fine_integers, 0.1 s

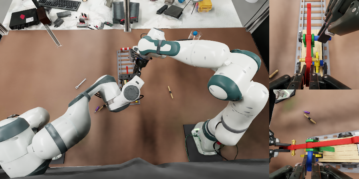R 346 -27 198, -43 41 -80, 89 5 -45, 12. L 263 3 196, 45 4 -89, 6 -100 -1, 10. Camera -154 -9 1117, 41 -2 -91, -3 -100 2
34578,-2692,19825,-18134,-17283,447,1150,26317,285,19598,-30312,-918,-7286,1040

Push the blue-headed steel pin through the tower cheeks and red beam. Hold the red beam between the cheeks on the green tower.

34557,-2463,19985,-18021,-17202,323,2967,26316,228,19622,-30328,-904,-7300,22
